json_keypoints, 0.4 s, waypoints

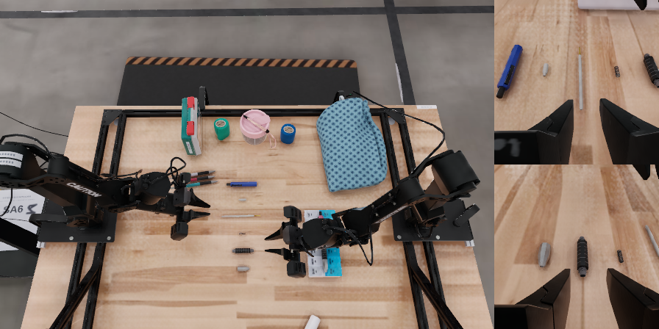R -83 -43 69, 0 86 -51, 100 1 2, 26. L 14 132 69, 1 -85 -52, -100 -2 2, 17. Camera -305 5 1044, 43 1 -90, 0 -100 -1
{"right": {"points": [-82.4, -146.0, 130.3, -105.6, -43.3, 68.4, -60.0, -42.6, 69.2]}, "left": {"points": [13.6, 234.9, 131.9, -4.3, 132.0, 69.9, 33.1, 132.8, 69.1]}}

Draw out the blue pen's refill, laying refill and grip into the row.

{"right": {"points": [-82.4, -147.9, 131.4, -105.9, -45.2, 69.4, -60.0, -44.6, 70.1]}, "left": {"points": [12.5, 237.0, 132.8, -5.5, 134.1, 70.8, 32.0, 134.7, 70.1]}}
